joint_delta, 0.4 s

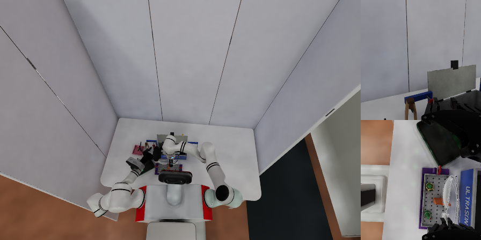R joints 86 115 -127 -56 -114 -89 158, 301 31 128, 0 0 -100, 100 2 0, 4. L joints 4 -98 138 71 147 -36 -182, 395 165 149, 87 -46 -17, -47 -88 -1, 28. Camera -186 -14 1447, 54 -1 -84, 0 -100 1

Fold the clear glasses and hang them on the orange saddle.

R504498456516528537500496 L500500500500500500500501
